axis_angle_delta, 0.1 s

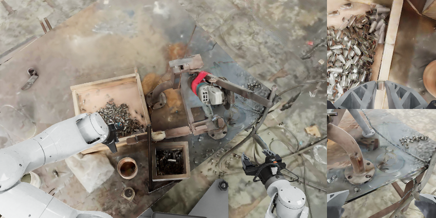R 350 -297 166, 77 25 -59, 28 -96 -4, 79. L 371 255 111, 18 -20 -96, -85 -52 -5, 9. Camera 64 46 1267, 37 2 -93, 11 -99 2

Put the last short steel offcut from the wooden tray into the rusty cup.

left position: -7.9 -3.5 0.3; rotation: -0.27 0.41 -0.87 14.3; gripper: 0.2
